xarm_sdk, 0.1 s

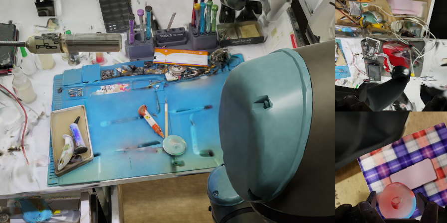R 307 -161 -133, -6 -13 -99, -91 41 0, 68. L 371 522 416, 48 -1 -88, 1 100 -1, 87. Camera -7 -3 845, 59 -5 -80, -13 -99 -4
right.set_servo_cartesian([306.9, -160.8, -132.6, 179.8, -8.0, -114.1])
right.set_gripper_position(662)
left.set_servo_cartesian([370.8, 522.3, 415.5, -179.6, 28.4, 179.9])
left.set_gripper_position(845)

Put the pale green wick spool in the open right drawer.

right.set_servo_cartesian([314.8, -155.5, -94.5, 179.7, -8.0, -114.1])
right.set_gripper_position(663)
left.set_servo_cartesian([370.8, 522.3, 415.6, -179.6, 28.4, 179.9])
left.set_gripper_position(846)
